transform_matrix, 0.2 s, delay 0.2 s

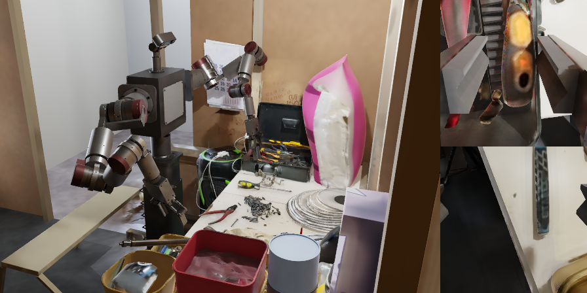R 312 -589 143, 14 39 -91, 94 -34 0, 81. L 389 210 94, 23 -13 -96, -11 -99 11, 34. Camera 902 -1736 881, -32 88 -34, 94 35 0
right matrix: 0.310 0.940 0.140 0.312 0.857 -0.340 0.388 -0.589 0.412 0.000 -0.911 0.143; gripper: 0.081
left matrix: 0.968 -0.105 0.229 0.389 -0.076 -0.988 -0.133 0.210 0.240 0.111 -0.964 0.094; gripper: 0.034

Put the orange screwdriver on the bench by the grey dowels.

right gripper: 0.083
left matrix: 0.968 -0.102 0.231 0.390 -0.072 -0.988 -0.134 0.209 0.242 0.113 -0.964 0.091; gripper: 0.035
